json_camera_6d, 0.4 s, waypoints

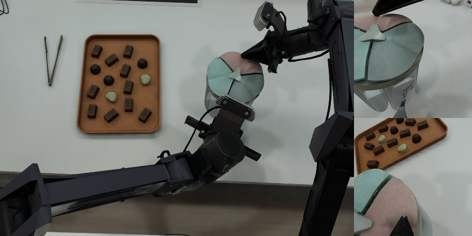R 166 -150 791, -81 11 58, 35 -71 62, 0. L 130 4 745, 44 -53 72, 87 46 -20, 0. Camera 830, 1 -38 -92
{"right": {"position": [0.166, -0.150, 0.791], "rotation": [-0.473, -0.700, -0.535, 0.345, -0.706, 0.618], "gripper": 0.000}, "left": {"position": [0.130, 0.004, 0.745], "rotation": [0.225, -0.716, -0.661, 0.868, 0.455, -0.197], "gripper": 0.000}}

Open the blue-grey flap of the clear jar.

{"right": {"position": [0.170, -0.145, 0.803], "rotation": [-0.478, -0.694, -0.538, 0.349, -0.712, 0.609], "gripper": 0.000}, "left": {"position": [0.136, -0.002, 0.749], "rotation": [0.242, -0.706, -0.666, 0.859, 0.475, -0.191], "gripper": 0.000}}
